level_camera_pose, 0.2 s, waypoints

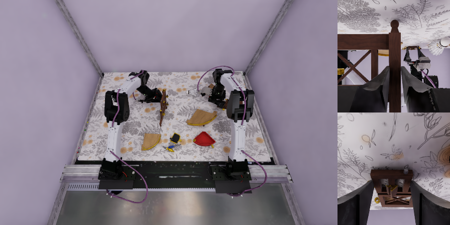R 342 838 571, 6 100 -4, 28 3 96, 59. L -51 778 552, 63 77 -14, 22 0 98, 18. Camera 858, -2 86 51, 100 2 0
R585710393506600496528503596059 L487694388563577486522500598018

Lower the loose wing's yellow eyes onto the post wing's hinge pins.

R585708393506600495528503596018 L487694388563577486522500598000
